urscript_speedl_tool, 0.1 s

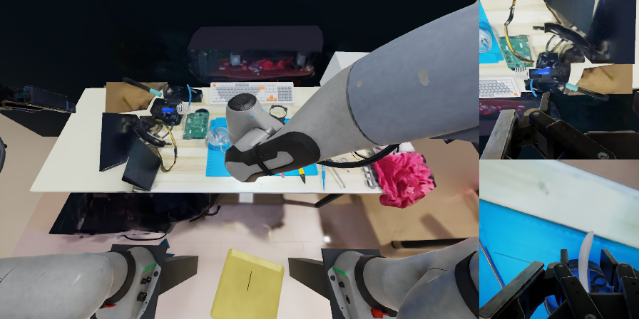R 8 659 292, 2 100 -6, -95 0 -31, 39. L -424 304 284, 0 87 49, -100 -1 3, 88. Camera 704, -2 90 44, 100 2 0

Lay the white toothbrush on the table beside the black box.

speedl(in_tool([0.025, 0.000, 0.004, 0.00, 0.00, 0.00]), a=5) # right
rq_move(140) # right
speedl(in_tool([0.000, 0.000, 0.000, 0.00, 0.00, 0.00]), a=5) # left
rq_move(0) # left
